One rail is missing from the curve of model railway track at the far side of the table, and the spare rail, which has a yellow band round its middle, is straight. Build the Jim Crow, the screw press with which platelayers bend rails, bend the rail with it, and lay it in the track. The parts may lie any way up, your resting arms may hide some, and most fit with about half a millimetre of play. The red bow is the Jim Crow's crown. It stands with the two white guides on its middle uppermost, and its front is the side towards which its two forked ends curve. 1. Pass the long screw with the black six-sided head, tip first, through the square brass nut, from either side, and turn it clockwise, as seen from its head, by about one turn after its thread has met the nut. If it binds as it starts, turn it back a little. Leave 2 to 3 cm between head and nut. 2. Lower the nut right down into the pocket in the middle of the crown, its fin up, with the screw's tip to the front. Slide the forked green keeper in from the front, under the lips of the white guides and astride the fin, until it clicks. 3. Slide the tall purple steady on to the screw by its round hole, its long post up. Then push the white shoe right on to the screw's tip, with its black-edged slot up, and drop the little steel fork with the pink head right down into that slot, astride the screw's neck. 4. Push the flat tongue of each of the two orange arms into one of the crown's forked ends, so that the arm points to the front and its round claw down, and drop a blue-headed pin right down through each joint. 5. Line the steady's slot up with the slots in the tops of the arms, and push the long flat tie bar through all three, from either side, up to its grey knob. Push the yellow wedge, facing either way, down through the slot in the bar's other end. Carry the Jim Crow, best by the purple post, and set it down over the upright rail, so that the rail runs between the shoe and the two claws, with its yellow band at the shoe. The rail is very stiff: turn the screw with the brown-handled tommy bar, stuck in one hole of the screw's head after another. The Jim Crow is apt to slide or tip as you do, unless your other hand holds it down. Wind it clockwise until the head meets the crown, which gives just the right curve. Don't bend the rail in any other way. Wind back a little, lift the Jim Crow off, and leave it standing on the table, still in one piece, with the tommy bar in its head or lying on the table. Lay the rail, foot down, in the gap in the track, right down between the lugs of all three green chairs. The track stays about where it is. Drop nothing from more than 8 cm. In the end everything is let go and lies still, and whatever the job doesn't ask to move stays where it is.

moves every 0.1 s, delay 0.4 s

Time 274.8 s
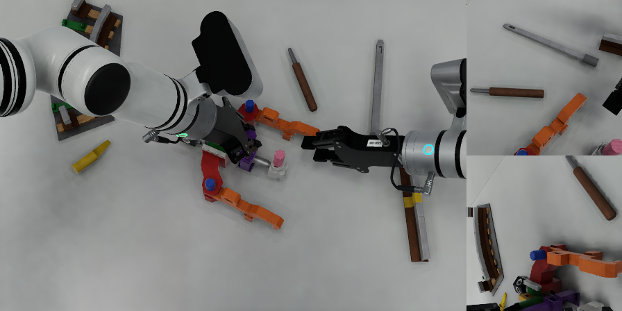C569 R527679321426561528557579478029e599587265 L507675324547587517534500406018e436566287

R512498504490493490500 L500501499500500500521
R515493512491491487500 L500500499500500500517
R516493511492490487500
R515494510494489486500
R514495508495490485500
R514495508497491484500
R516495508500492483500
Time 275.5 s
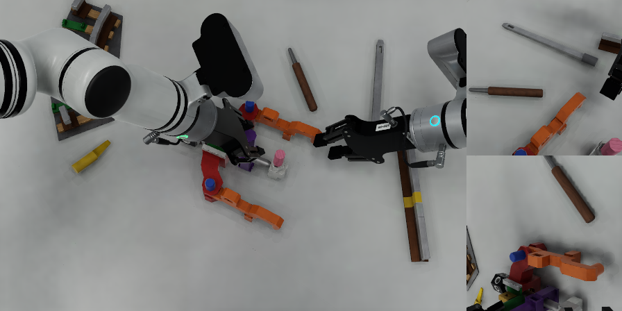C569 R533679322434574512570566472029e592580273 L507675323547587517534500406037e436566287

R517495508503493483500 L497496500
R518494510505495482500 L495491499
R519494512507497482500 L493487499
R517493512509497483500 L492484499
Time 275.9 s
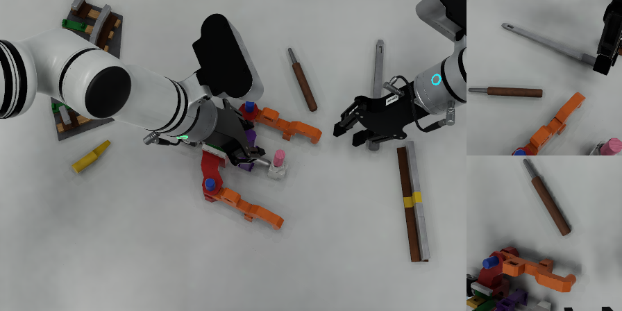C569 R541677326452588500586547478029e580575281 L507675323547587517534500406037e436566287

R517493511510499484500 L490483499
R514493511511500484500 L490483500
R512493511512501485500 L486485495506503496492
R508493510512501485500 L483486489512507493492
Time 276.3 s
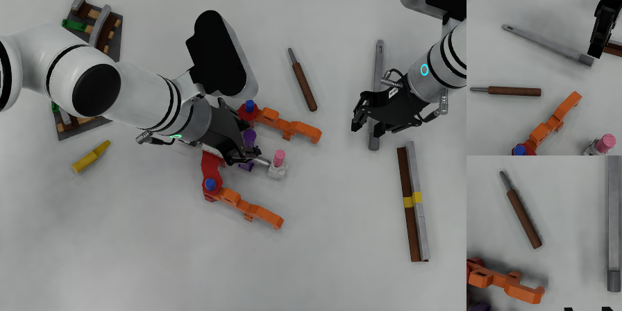C569 R548677328476597504596524485029e576562284 L505671322547587517533500406037e434562287

R501496506507500492500 L479489486514506492495
R493498503502497498500 L482488489515504491500
L485488491515503490500
L487489492515502490500
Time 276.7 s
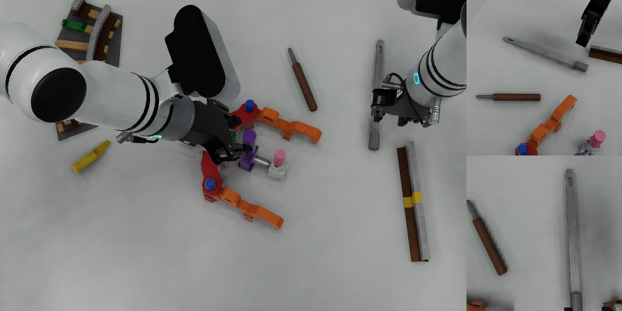C569 R557675332501598519598503482029e567551286 L501665319551584520529505404033e428556286

L486492491515500490500
L486494489515499490500
L487494490515499490500
L488495489514499490500
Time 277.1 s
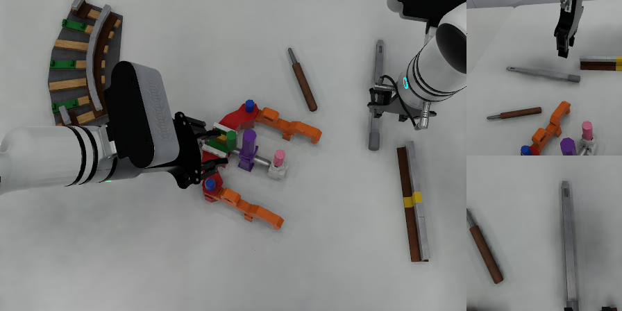C569 R556674333505597523598499483029e560548286 L495661315561573531524521405030e419554283

L489496490514498490500
L489497490514498490500
L494500492508498494500
L496500493507498495500
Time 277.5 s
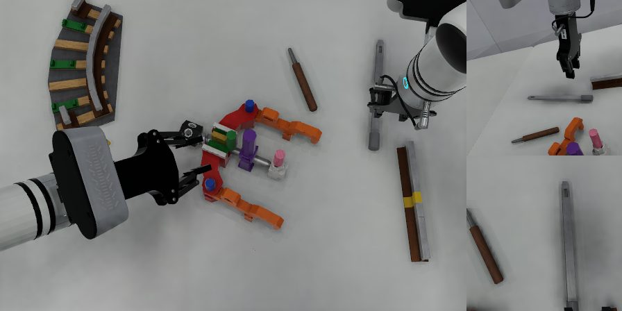C569 R556674333505597523599499483029e560548286 L490656311572551547527541413030e408566276

L496496495509498494500
L495499494508498495500
L497500495505499497500
L497499496505499496500
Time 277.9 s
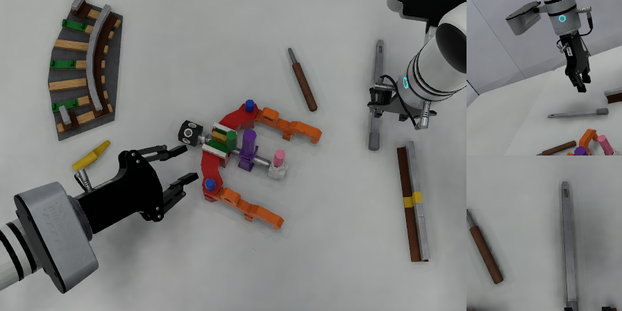C569 R556674333505597523599499483029e560548286 L486655308575534556534552422030e403578268

L496498496507499495500
L496499494508498495500
L497499495507498495500
L499500496503499497500
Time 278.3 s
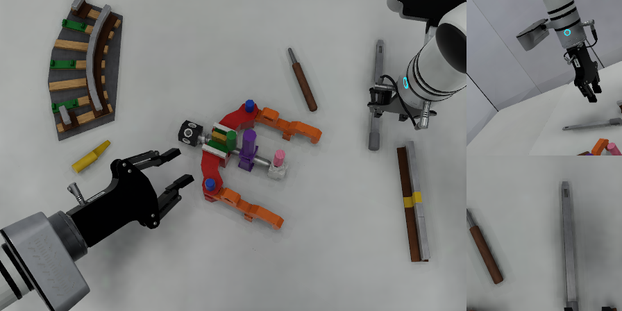C569 R556674333505597523599499483029e560548286 L484653307576523561539558429030e402586263

hold
hold
hold
R501513507
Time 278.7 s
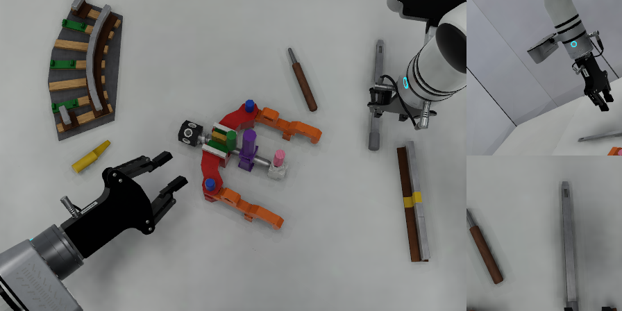C569 R556674333505597523599499483029e560548286 L482652306576512564544562436030e403593259

R502526514
R502533511499500501500
R502523502
R502520500
R501520504
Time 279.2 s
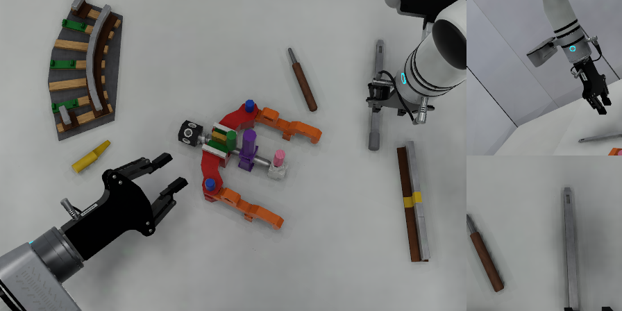C569 R556676336505597524599499484029e560552286 L482653305576512564545562436030e404593258

R501521501
R500518499
R500514500
R500512499
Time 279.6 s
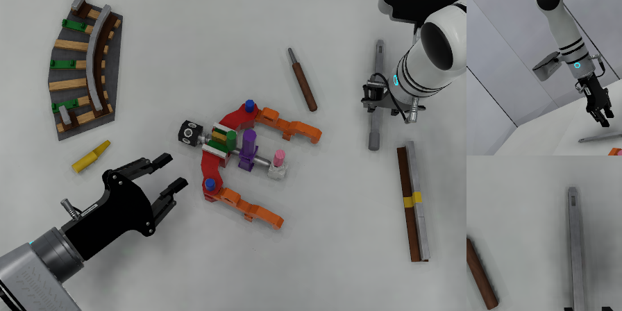C569 R557685340504597524599500484029e562564287 L483653305576512564545562436030e404593258

R500511498
R499510498
R499509499
R499509498
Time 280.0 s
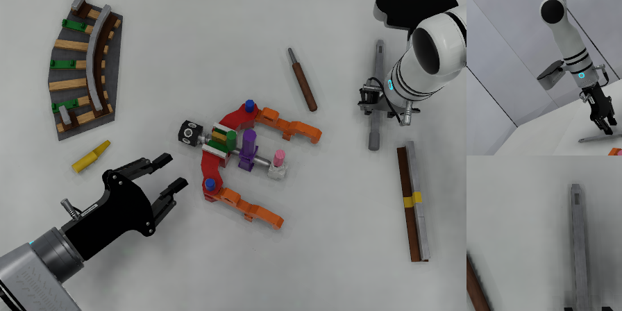C569 R557691342505597524599499484029e561572285 L483653305576512564545562436030e404593258

R499508498
R499506497499501501471
R499503498499501501471
R500502498499501501483
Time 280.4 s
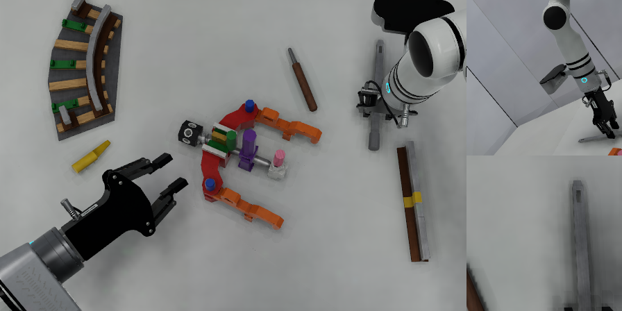C569 R557694342505597523599499484029e561577284 L483653305576512564545562436030e404593258

R499501498500501501489
R499501498500500500489
R500501498499500500489
R500501498
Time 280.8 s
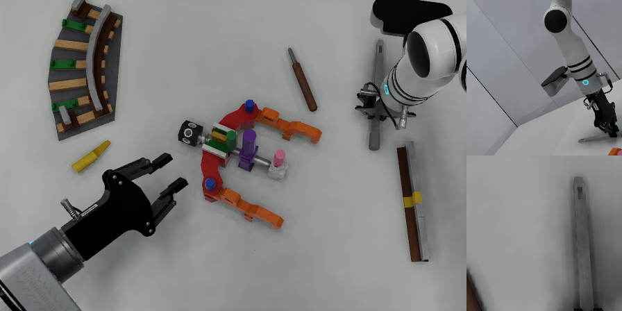C569 R557696342504597523599499484011e560580283 L483653305576512564545562436030e404593258

R500501499
R500501499
hold
R496489498502502503490
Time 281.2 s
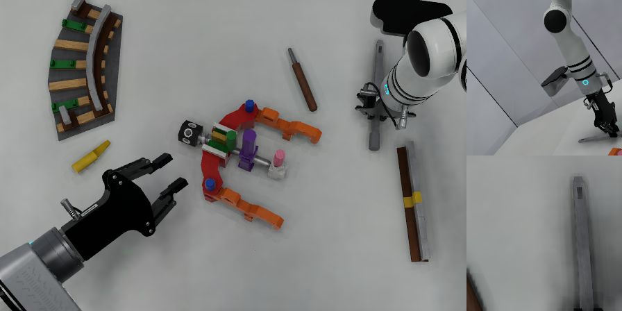C569 R557696342504597523599499484012e560579283 L483653305576512564545562436030e404593258

R493477497505505507490
R489472502508506510490
R488473510511508512490
R484479504510509514490
R483482501509509515490
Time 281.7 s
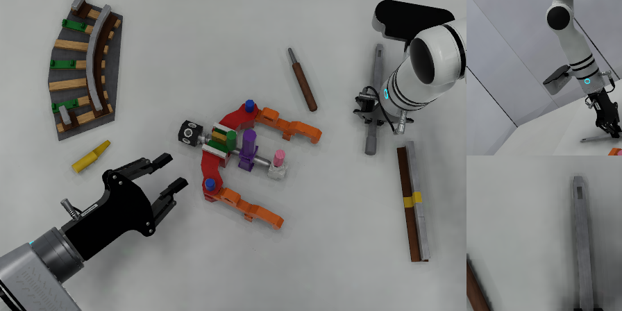C569 R556696340502597523598502481012e562577284 L483653305576512564545562436030e404593258

R482483502509509515490
R483484500508510516490
R482485498507509516490
R484486498506509516490
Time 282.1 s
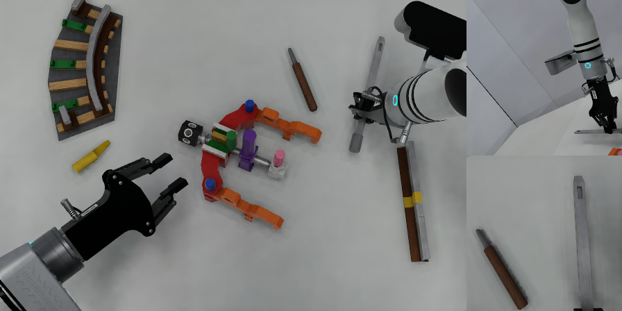C569 R548686338486593535592525470012e569562286 L483653305576512564545562436030e404593258

R484487498506508517490
R485488497505508517490
R486489495504508517490
R484488495504507517490
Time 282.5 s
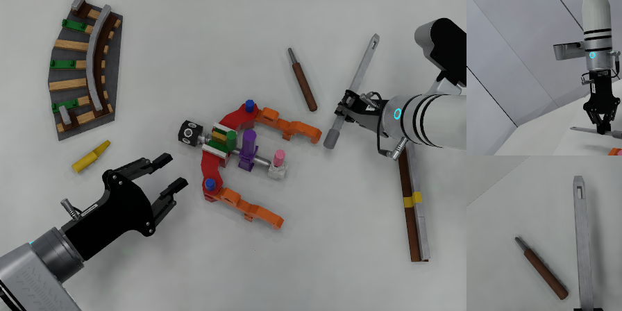C569 R539680336470583546579549463012e577561284 L483653305576512564545562436030e404593258

R485489495504506517490
R485490495503506517490
R484491493503505517490
R483490494503504518490e516533473
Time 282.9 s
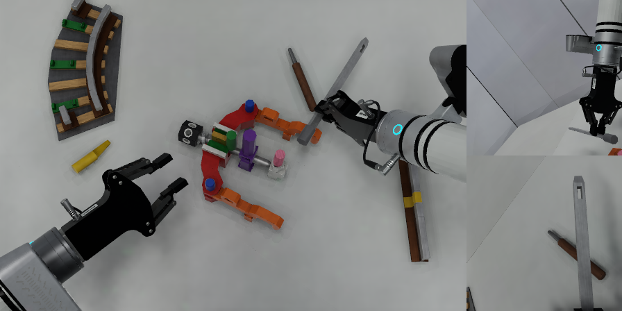C569 R530675335456570556558570458012e589569279 L483653305576512564545562436030e404593258

R483490494502503518490e511531474
R484492492501503517490
R482491493502502517490
R480488495502502518490
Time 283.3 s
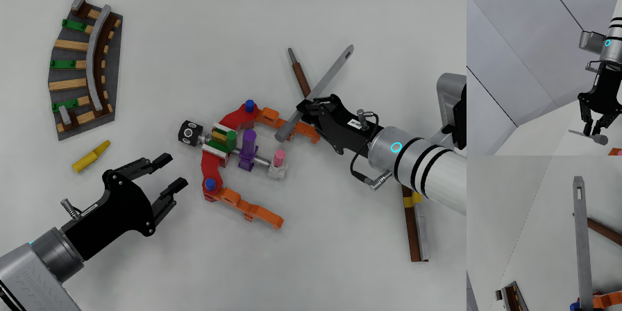C569 R522669332443554562533584458012e597580270 L483653305576512564545562436030e404593258

R481490494502501516490
R483492494501500514490
R487493495501500511490
R492496498502499505490
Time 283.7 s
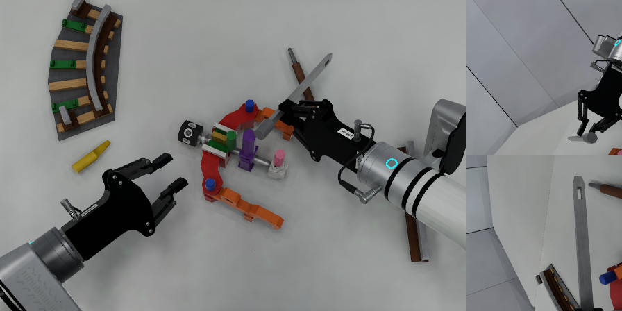C569 R516665330435539566510590457012e599589263 L483653305576512564545562436030e404593258

R494498499501499505490
R494497499501500506490
R492496498501499505490
R493497498500499505490
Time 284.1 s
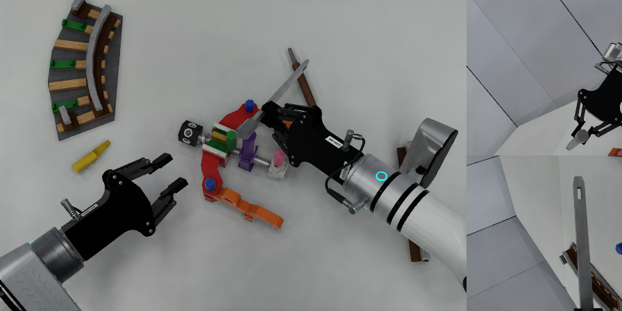C569 R509661328429523567489590458012e594597261 L483653305576512564545562436030e404593258

R495496499501500505490
R494496498501500505490
R495499498501499503490
R498500500
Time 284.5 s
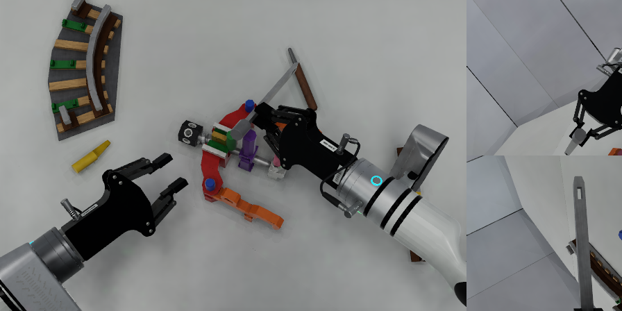C569 R507659327427517566482589457012e592599260 L483653305576512564545562436030e404593258

hold
hold
hold
L513499508
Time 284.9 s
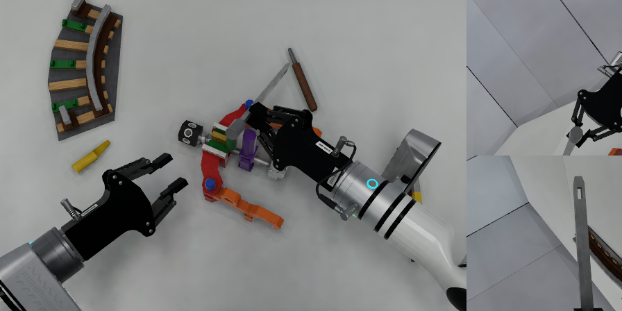C569 R505658326426512566475587457012e589602260 L483653305576512564545562436030e404593258

L526497516500501501500
L523497513
L521498512
L521500513
L521498512
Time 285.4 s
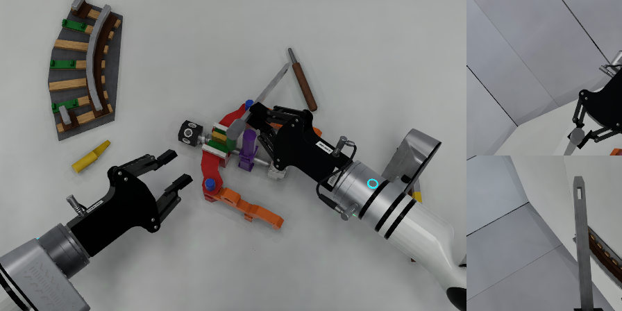C569 R505658326426512566476587458012e589602260 L484653306575512565545562436030e404594259

L516500510
L513501510
L510502508
L508502506
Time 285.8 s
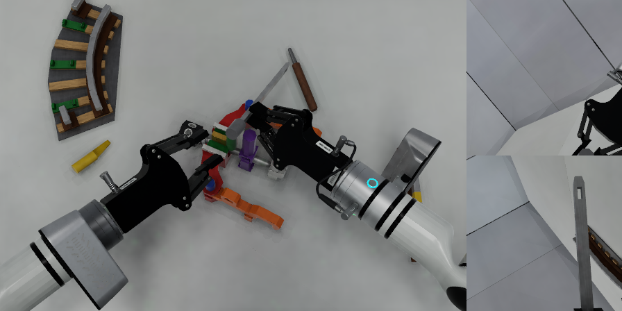C569 R505658326426511566476587458012e589602260 L494652313576512564544562436030e409594264

L506501505
L505501504
L505501504
L505501505
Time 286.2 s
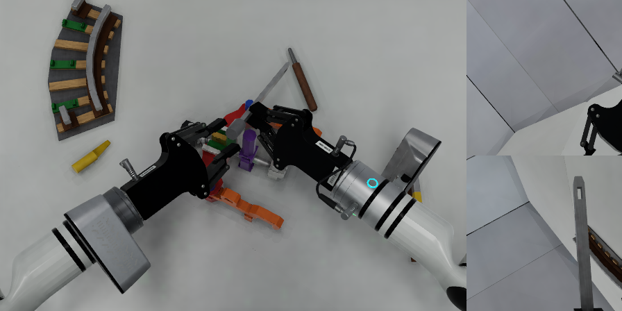C569 R505658326426511566476587458012e589602260 L499652316576512564544563436030e413595266

L506501505
L504501504
L502501502499501500470
L500501501499501500470
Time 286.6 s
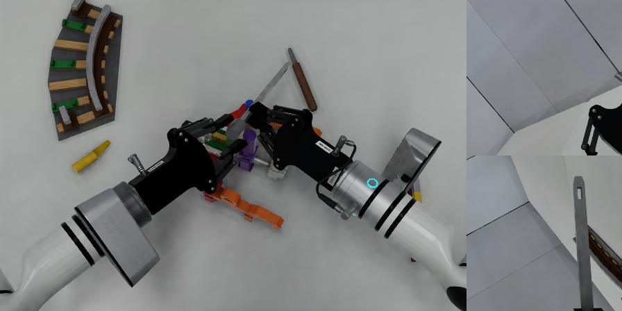C569 R505658326426511566476587458012e589602260 L501652318576512564544563436030e414595267

L500500501500500501483
L499500501501500501486
L499501500500500500486
L499501500500500500486
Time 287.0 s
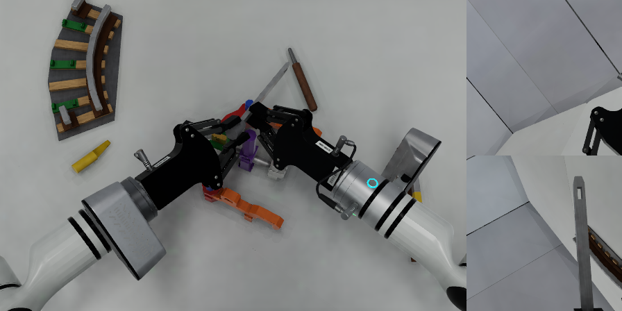C569 R505658327426511566476588458012e589602260 L503652319577512563544562435017e416595267

L500500501
hold
hold
hold
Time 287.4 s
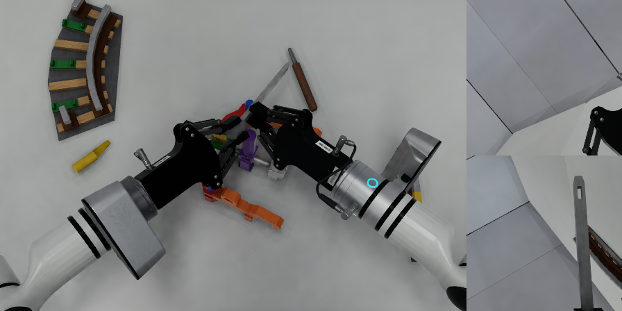C569 R505658327426511566476588458012e589602260 L503652319577512563544562435016e416595268

R500500500500500500523
R500500500500500500523
R500500500500500500518
hold
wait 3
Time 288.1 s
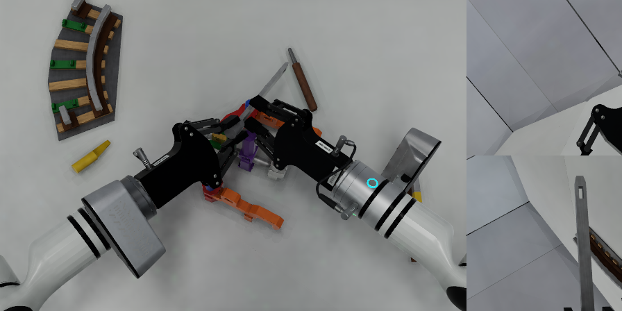C569 R505658327426511566476588458031e589602260 L502653319576513563544562435016e416595268

R503499496
R507499493
R518499485
R526498479
R527498480
R519501491503500492500
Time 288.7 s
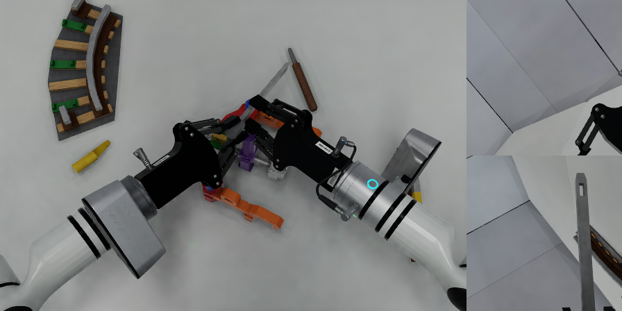C569 R505658326426511566476588458033e589602260 L502653319576513563544562435016e416595268

R511505500506498485500
R509505505507496483500 L497500489503507502490
R509504506508496483500 L493500479507514505490
R509504505508495483500 L489501478510515507490
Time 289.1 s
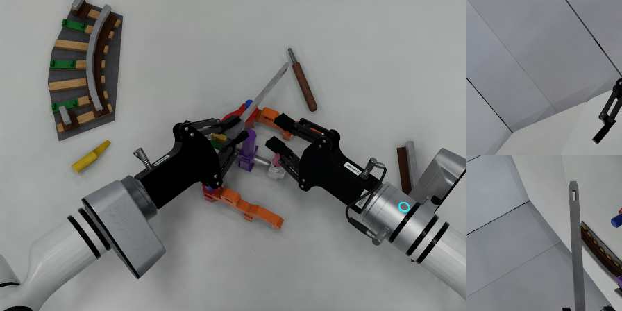C569 R513657318425512566478589459033e597599256 L503653319576513563544562435016e416595268

R508505504507495483500 L489499479510514506490
R508504505507494484500 L490499476510514506490
R508504505507494484500 L489499475512514506490
R508504505508493483500 L488500474513513506490
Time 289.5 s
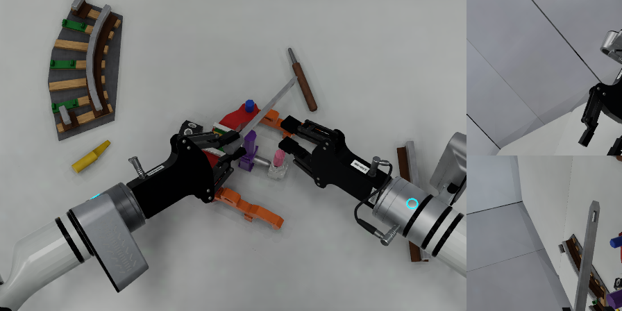C569 R516659319426523563503595469033e601593258 L501653313584512553532568434016e415593269

R508504504507493484500 L488500473513512506490
R508504505507493484500 L488500472514510506490
R508504504507492485500 L487501472515509506490
R507503504507491485500e498482512 L486501470514507506490
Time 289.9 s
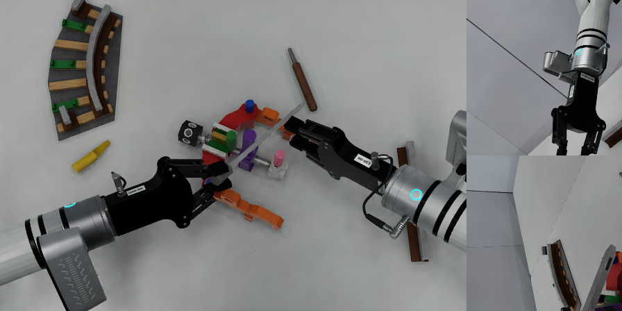C569 R518661320427533559529594482033e603586261 L498652302592513537513580441016e413590270

R507504504507491484500e497481512 L487501468515506506490
R507502505507491485500 L486504468515504506490
R508503504507490485500 L486507470515502507490e481499483
R508504504507489485500 L487513472515500508490e481504479
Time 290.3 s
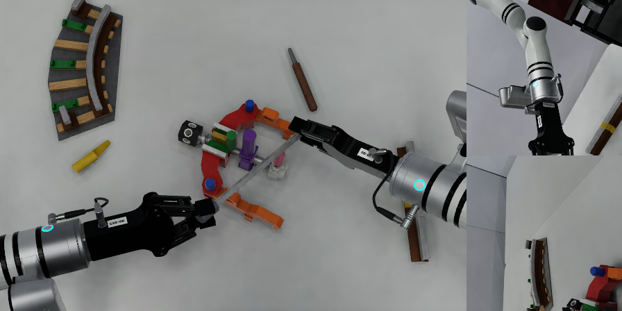C569 R521663321429544555551586497033e604580264 L494653290596514526497592460016e410588269

R506504504506489486500 L487519475515499508490
R507504504507489486500 L489523478514497508490
R508504505507488486500 L492525481514496508490
R508505504506488486500 L493527484513494509490
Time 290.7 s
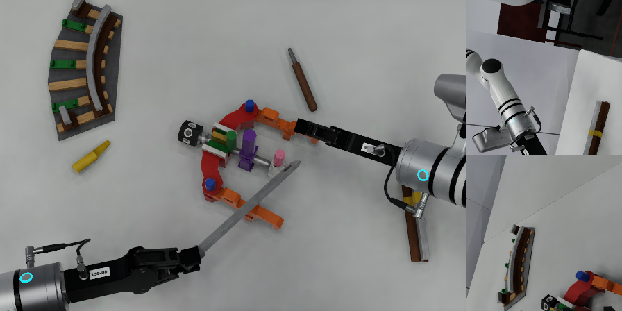C569 R524664323432553550568572515033e603573268 L489654277596518523486598485016e404588264

R507503505507487486500 L494527486513493510490
R507503505506487486500 L495527487512492510490
R508503505506486486500 L495527487511491510490
R506502506507486487500 L495525488510490510490
